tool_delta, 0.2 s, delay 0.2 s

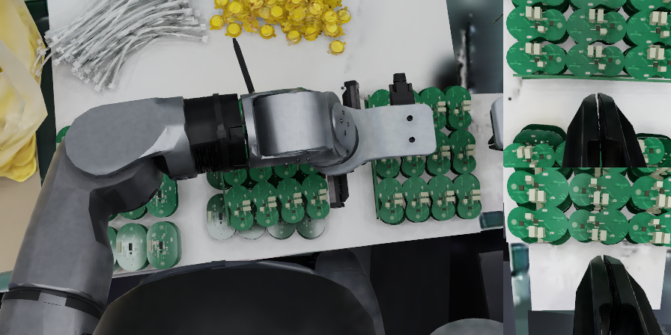R 271 678 129, -43 90 -4, -9 1 100, 0. L 125 676 117, 41 91 3, 8 0 -100, 0. Camera 726, 0 99 15, 100 0 0

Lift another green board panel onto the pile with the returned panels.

R525502513501500499500 L474500489500500500500
